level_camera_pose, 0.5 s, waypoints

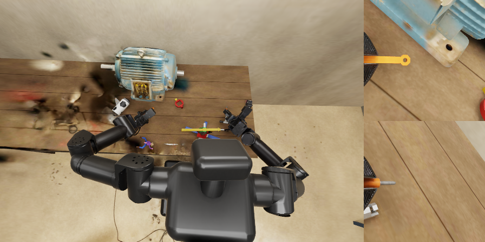R 332 1100 405, -7 72 69, 83 43 -36, 12. L -257 1110 394, 8 79 61, 60 45 -66, 10. Camera 1179, 0 96 29, 100 0 0
R583775351493572569583543464012 L436777349508579561560545434010

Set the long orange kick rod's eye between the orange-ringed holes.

R573774315466558574573566482000 L464775331516552584528579446000
